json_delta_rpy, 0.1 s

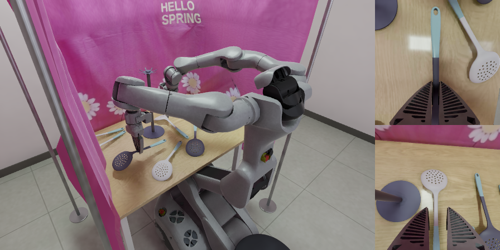R 655 -36 112, 32 -16 -93, -2 -99 16, 43. L 508 281 76, -8 2 -100, -99 -7 8, 14. Camera -391 696 897, 63 -53 -57, -64 -77 0

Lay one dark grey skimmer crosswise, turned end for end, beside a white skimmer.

{"right": {"position": {"x": 0.3, "y": -0.7, "z": 0.3}, "rotation": {"roll": -0.2, "pitch": 0.0, "yaw": -0.1}, "grip": 0.37}, "left": {"position": {"x": 0.3, "y": 0.4, "z": 0.0}, "rotation": {"roll": 0.0, "pitch": 0.1, "yaw": -0.2}, "grip": 0.00}}
